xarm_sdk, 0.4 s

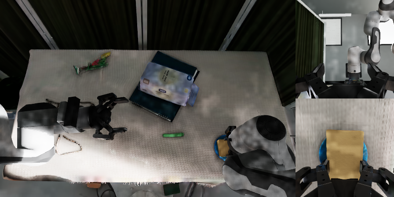R 351 -314 31, 0 -4 -100, -100 -7 0, 53. L 387 80 260, 5 -94 33, -100 -6 0, 85. Camera 202 7 857, 38 1 -93, 7 -100 1
right.set_servo_cartesian([350.6, -313.9, 30.5, 180.0, -2.4, -86.1])
right.set_gripper_position(525)
left.set_servo_cartesian([387.4, 80.4, 260.0, 0.6, -70.5, 92.7])
left.set_gripper_position(848)

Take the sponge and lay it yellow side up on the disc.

right.set_servo_cartesian([349.9, -313.4, 30.2, 179.8, -1.8, -86.3])
right.set_gripper_position(200)
left.set_servo_cartesian([387.3, 80.4, 260.1, 0.4, -70.5, 92.9])
left.set_gripper_position(850)
